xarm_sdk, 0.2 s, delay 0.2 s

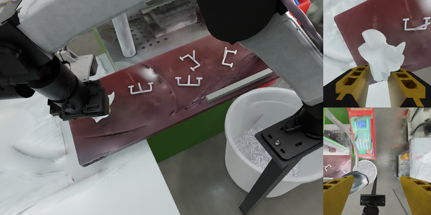R 272 -241 389, 49 2 -87, 1 -100 -1, 94. L 229 593 129, 27 -12 -95, -36 -93 1, 28. Camera -112 535 520, 57 -16 -81, -41 -90 -11
right.set_servo_cartesian([272.3, -241.1, 389.3, -179.3, -29.2, 0.5])
right.set_gripper_position(850)
left.set_servo_cartesian([229.3, 593.3, 129.2, 179.2, -17.4, -20.6])
left.set_gripper_position(257)

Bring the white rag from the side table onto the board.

right.set_servo_cartesian([272.3, -241.1, 389.5, -179.3, -29.3, 0.5])
left.set_servo_cartesian([206.6, 591.6, 170.3, 182.1, -37.0, -13.5])
left.set_gripper_position(0)
